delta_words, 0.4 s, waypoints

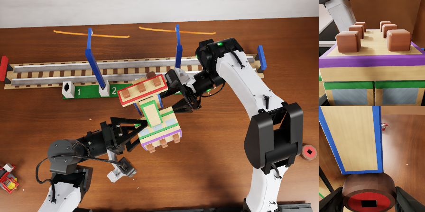R 10 680 279, -86 33 -38, -38 10 92, 51. L -38 611 189, 95 -13 30, 12 99 6, 64. Camera 899, 0 93 37, 100 0 0

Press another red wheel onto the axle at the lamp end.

R left 28 up 14 near 18 tipaway 4 ccw 4 tipleft 1 close 42 L right 14 up 13 near 16 tipaway 4 cw 5 close 40
